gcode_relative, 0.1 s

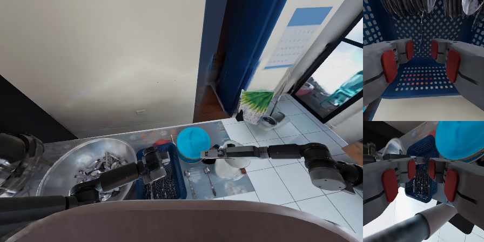R 357 -120 314, 25 73 -64, 20 -68 -71, 33. L 404 153 63, 23 5 -97, -19 98 1, 43. Base. Head 0 50. Camera 78 0 943, 63 0 -77, 0 -100 0

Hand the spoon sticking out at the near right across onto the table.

T1 G91 G1 X0.0 Y0.0 Z0.0 A0.0 B0.0 C0.0 S29.8
T2 G91 G1 X0.0 Y0.0 Z0.0 A0.0 B0.0 C0.0 S43.8
